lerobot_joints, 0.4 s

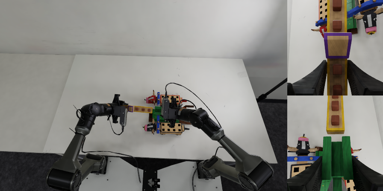R joints 38 71 -58 17 39 -68, 247 -47 240, 42 56 -72, 88 -3 48, 42. L joints -8 66 -54 -34 56 106, 261 152 228, 41 -52 -75, -86 5 -50, 31. Camera -81 34 996, 48 3 -88, 4 -100 -1
{"right_j1.pos": 37.9, "right_j2.pos": 70.8, "right_j3.pos": -57.8, "right_j4.pos": 17.1, "right_j5.pos": 39.0, "right_j6.pos": -67.9, "right_grip.pos": 42, "left_j1.pos": -8.2, "left_j2.pos": 65.7, "left_j3.pos": -54.0, "left_j4.pos": -34.5, "left_j5.pos": 56.1, "left_j6.pos": 105.7, "left_grip.pos": 31}

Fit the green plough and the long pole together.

{"right_j1.pos": 37.9, "right_j2.pos": 70.8, "right_j3.pos": -57.9, "right_j4.pos": 17.1, "right_j5.pos": 39.0, "right_j6.pos": -67.9, "right_grip.pos": 0, "left_j1.pos": -10.8, "left_j2.pos": 66.8, "left_j3.pos": -54.2, "left_j4.pos": -33.3, "left_j5.pos": 54.2, "left_j6.pos": 103.2, "left_grip.pos": 0}
